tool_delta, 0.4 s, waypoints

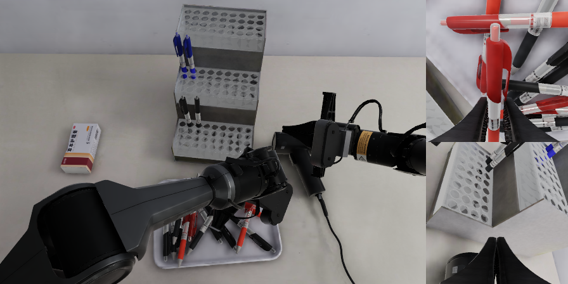R 148 587 389, -78 42 47, 11 -64 76, 0. L 13 646 275, -22 94 25, -43 13 -89, 13. Camera 718, -1 85 52, 100 2 0

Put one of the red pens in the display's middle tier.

R512502522493496503500 L485494461511514487487
